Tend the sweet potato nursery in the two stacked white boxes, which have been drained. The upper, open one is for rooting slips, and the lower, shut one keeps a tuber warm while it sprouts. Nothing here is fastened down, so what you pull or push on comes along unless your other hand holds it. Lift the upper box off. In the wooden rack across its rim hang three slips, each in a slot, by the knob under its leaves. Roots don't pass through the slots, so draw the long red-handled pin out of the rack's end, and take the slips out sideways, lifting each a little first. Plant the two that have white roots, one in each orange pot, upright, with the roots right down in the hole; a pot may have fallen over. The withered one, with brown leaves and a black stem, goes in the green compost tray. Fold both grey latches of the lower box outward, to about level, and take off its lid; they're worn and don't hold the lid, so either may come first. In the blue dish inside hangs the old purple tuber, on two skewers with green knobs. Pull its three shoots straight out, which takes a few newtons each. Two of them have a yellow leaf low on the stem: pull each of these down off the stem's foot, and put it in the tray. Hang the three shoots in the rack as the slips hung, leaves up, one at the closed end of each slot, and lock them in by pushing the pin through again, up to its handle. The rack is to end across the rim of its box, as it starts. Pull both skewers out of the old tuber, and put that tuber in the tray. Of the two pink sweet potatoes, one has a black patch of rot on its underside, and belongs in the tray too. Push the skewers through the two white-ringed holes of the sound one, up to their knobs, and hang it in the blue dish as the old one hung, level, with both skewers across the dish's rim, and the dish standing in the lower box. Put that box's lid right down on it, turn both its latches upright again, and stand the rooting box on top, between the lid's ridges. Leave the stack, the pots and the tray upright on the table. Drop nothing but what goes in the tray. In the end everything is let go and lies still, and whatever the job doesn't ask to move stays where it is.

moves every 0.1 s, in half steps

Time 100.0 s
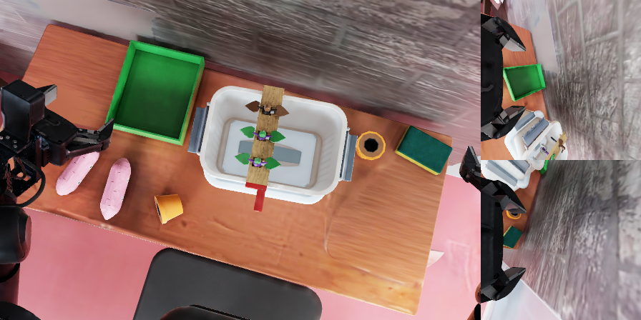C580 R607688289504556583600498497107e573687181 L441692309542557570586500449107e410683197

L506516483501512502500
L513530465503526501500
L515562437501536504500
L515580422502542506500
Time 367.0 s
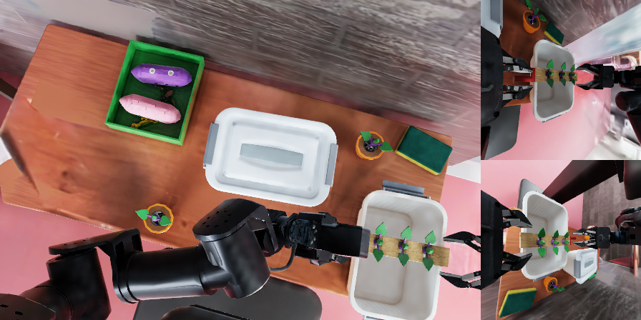C580 R597727242426566515519500598057e606661163 L554727248569571487481501402029e441690230

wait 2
R510480498 L490482502
R518462497 L480462503
R524452491497512499500 L450456521500498500500e459492528
R522452485496522500500e518446451 L424458537502496499500e434488529
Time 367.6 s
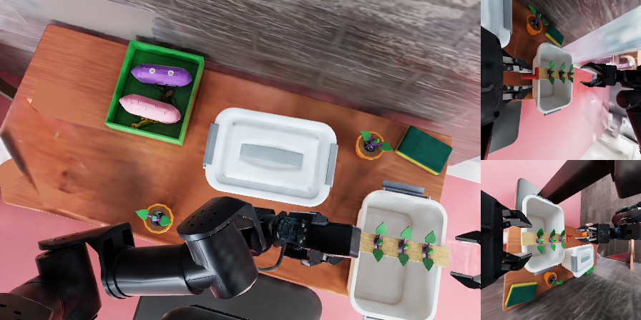C580 R600719242426565520526500597057e607657158 L547721249569571486481500402029e434689233

R509476473493538498500e499446423 L398472560503492501500
R498498467489552500500 L390478560502492499500
R486510456486558503500 L384486561502492499500
R485512459488560502500 L384486561500494500500
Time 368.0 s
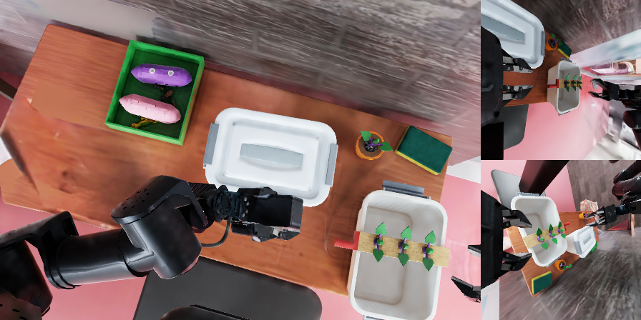C580 R601718238439567542560505580057e602650142 L525716260570571489485500401029e415685233

R484510463490562502494 L384488561501494502500
R483508466488562502494 L383488563501492502500
R481508467489562504489 L382488561500494500500
R482508470491560504492e404518444 L381488564503494501500
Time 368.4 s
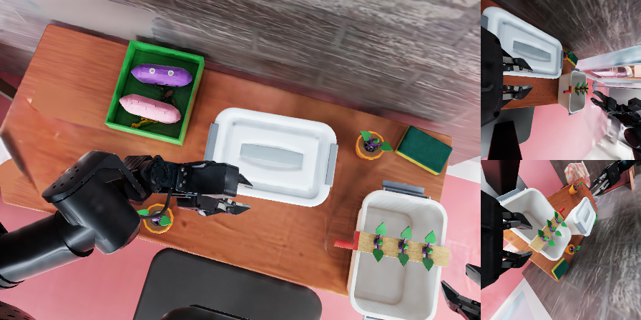C580 R599720233459570558586510549051e589650129 L505713270571570490487500401029e399677230

R483510472490562502488 L378490563501492502500
R485506478490562502491 L380492560501492502500
R483506478491560504488 L378492563501492502500
R485506482490562502492 L378492563501492502500
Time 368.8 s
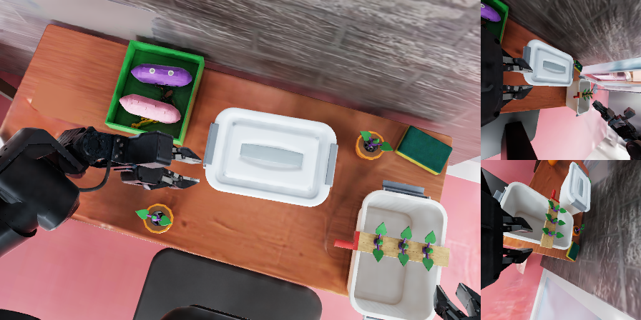C580 R596723227490576564599513499035e567656122 L480710283571570493490501400029e385666224

R487504494493548503495 L376492564501492504500
R488500507496532501500 L378492561499494503500
R497500510500516500500 L405494549499494503500
R495496508e508498499 L429496538501494502500
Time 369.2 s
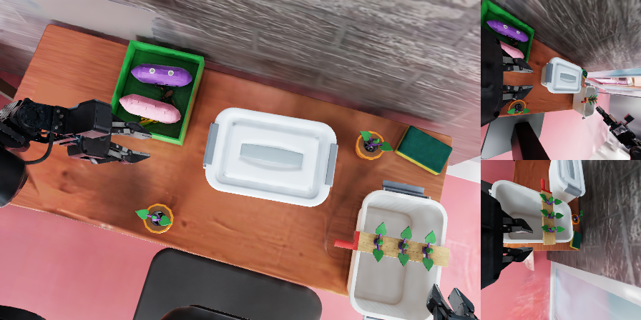C580 R594724227502578563597514479033e556662124 L459708293571570496493501400029e379660221

Re518490496 L466496517
R505502496 L486500509
R504502499
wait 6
R500512500
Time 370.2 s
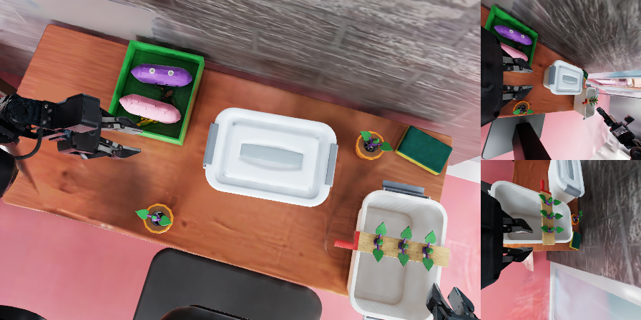C580 R595724227502578563597514479033e558661123 L456708294571570496494501400029e379660221

R497524503
R494538502
R493544505e516500503
R495546504e520500503
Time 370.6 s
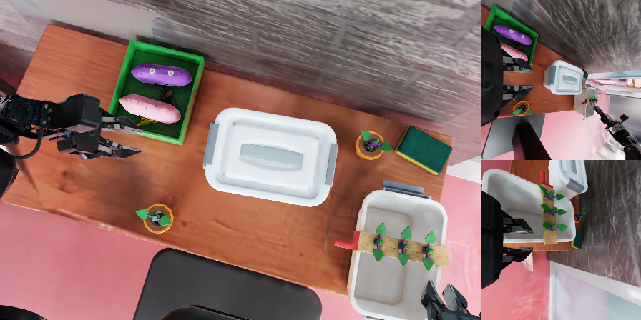C580 R595730228503578563597513479033e559662124 L456708294571570496494501400029e379660221

R494546500
R497528499498498501468
R498510501498500501468
R499500503500500500479
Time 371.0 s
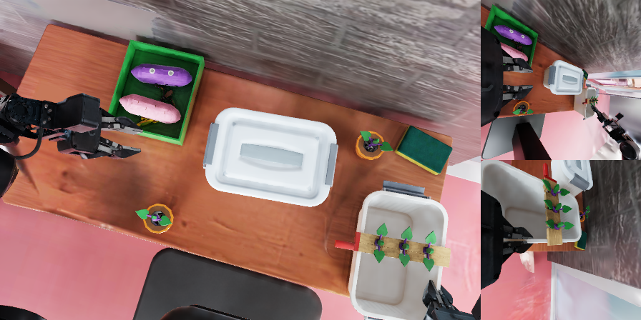C580 R594736228502578562597514479003e561662124 L456708294571570496494501400029e379660221

hold
hold
hold
R500472500
R500444500
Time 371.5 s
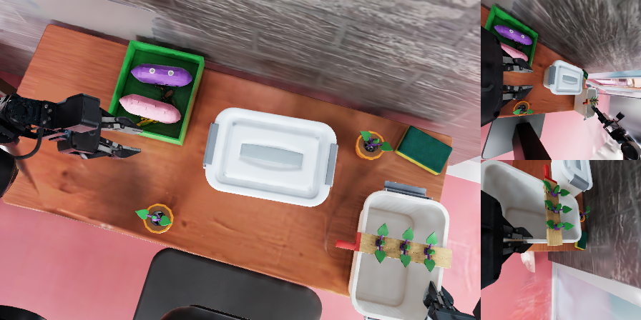C580 R594733227502579561597514479003e561662124 L456708294571570496494501400029e379660221

R501454504
R501480504
R498496501
R496496501
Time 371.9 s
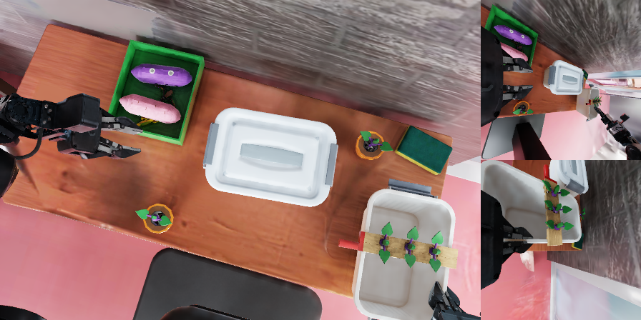C580 R594729227502579562597513479003e561661123 L456708294571570496494501400029e379660221

R496496501
R497496503
R497496503
R497496503
R497496503
R497496503
R497496503
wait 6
R496482506500490500498
R489462511500478500498
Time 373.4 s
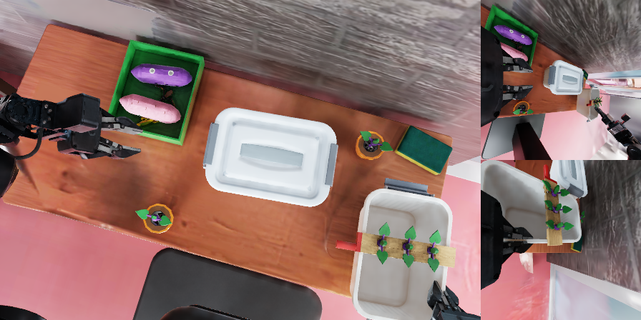C580 R593727228499578562598515484003e563660123 L456708294571570496494501400029e379660221

R486436518499466498498
R482422520499458498498
R481412524500454496498
R482414522500454496498
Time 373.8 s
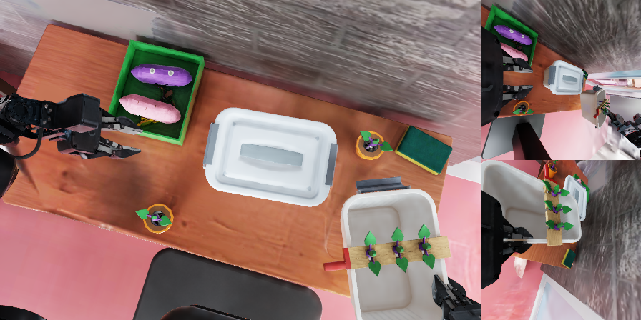C580 R588711233480578560598515513003e578654125 L456708294571570496494501400029e379660221

R480422527500454496498
R479428529500458496498
R468444540501464497498
R460458547501470497498
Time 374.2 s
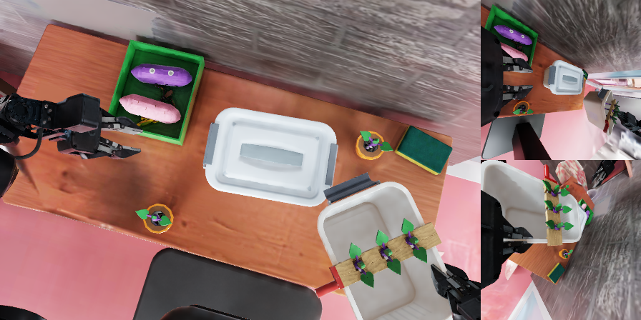C580 R582699237466578553592515537003e592650131 L456708294571570496494501400029e379660221

R448478556501474497498
R442490567503480497498
R437500571501482497498
R436502575501482497498
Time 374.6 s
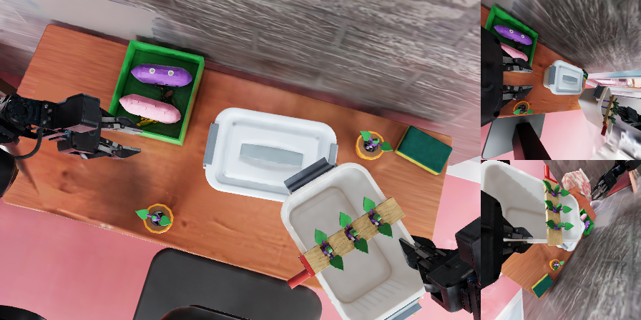C580 R568698250458578546584515552003e605654151 L456708294571570496494501400029e379660221

R440500580504478499498
R444498585504474499498e549496625
R450498589503470497498e543486631
R457496591503468497498
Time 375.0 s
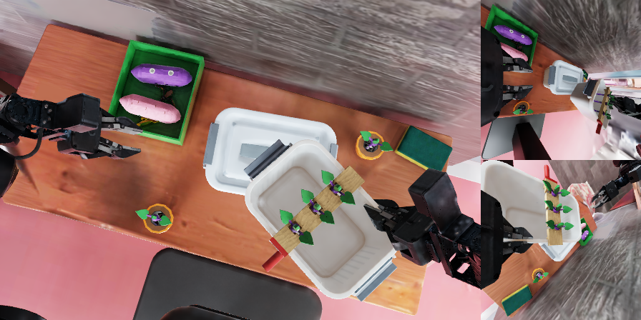C580 R556699265450578537573515567003e612655175 L456708294571570496494501400029e379660221

R458494593503464497498
R455492596504464499498
R453490597504464499498
R452492595504464499498
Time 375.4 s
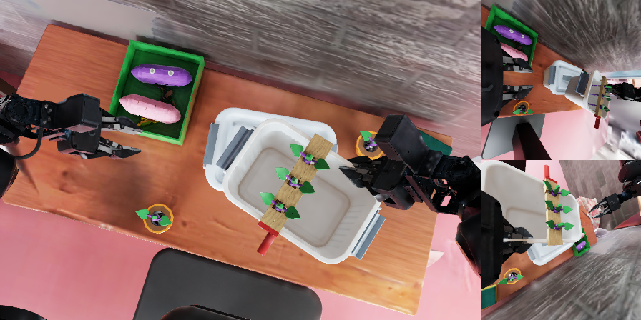C580 R546699282441578523552515584003e611655199 L456708294571570496494501400029e379660221

R454494592502464499498
R455496592501464497498
R454496594501464497498
R454494594502464499498
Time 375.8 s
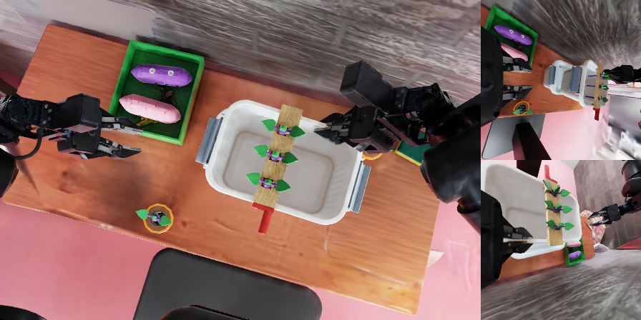C580 R536699299437577506527515595003e604652220 L456708294571570496494501400029e379660221

R465496573502474499498
R477498553501484497498
R492500529501492497498
R499498513
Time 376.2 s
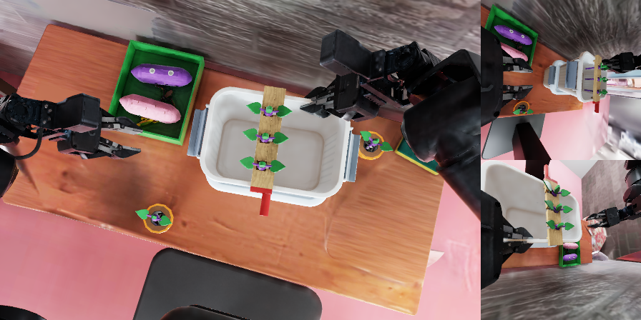C580 R531699307437578500516514598003e597650230 L456708294571570496494501400029e379660221

R504500505
R503500503
R503500503
R505500502
R505500502
R505502502
R505502502
R505500502
R505500502
R505502502
R505502502
R505500502
R505500502
R505502502
R505502502
R505500502
R505500502
R505502502
R505502502
R505500502
R505500502
R505502502
R505502502
R506512500
R508524499
R508532499
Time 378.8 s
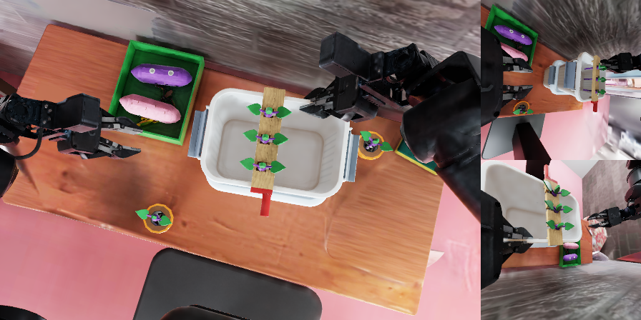C580 R531701307437578500516513598003e597650230 L456708294571570496494501400029e379660221

R508532499
R504520500
R503508501
R503504501
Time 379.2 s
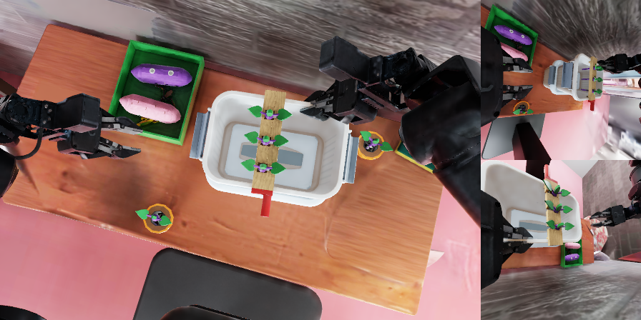C580 R532704307437578500516514598003e596652229 L456708294571570496494501400029e379660221

R504504500
R504506500
R505506502
R505504502
R504504500
R504504500
R505504502
R505506502
R505506502
R504504500
R504504500
R505504502
R505504502
R505504502
R505504502
R504506500
R504504500
R504504500
R503504501
R503504501
R503504501
R503504501
R503504501500502500528
R503502501500502500528
R502502499498500501522
R502500499500500500506
